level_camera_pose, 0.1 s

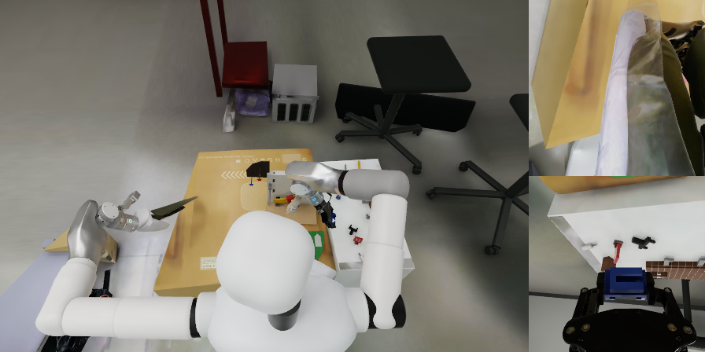R 244 1123 563, 53 83 -18, 15 12 98, 43. L -406 1137 527, 47 86 21, 83 -51 23, 70. Camera 1250, -1 83 56, 100 1 0
R561781391553583482515512598043 L398784382547586521583449523070

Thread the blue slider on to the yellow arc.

R558779394554583489499513599000
